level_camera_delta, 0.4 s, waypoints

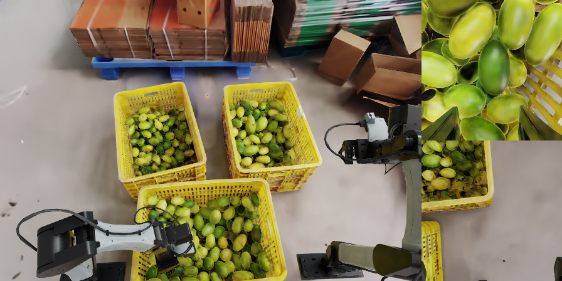R 455 659 384, -2 89 45, 100 1 3, 98. L -130 984 122, 8 97 -23, 35 -24 -90, 48. Camera 1163, 1 84 54, 100 -2 0

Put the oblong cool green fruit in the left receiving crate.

L506504493495495499499
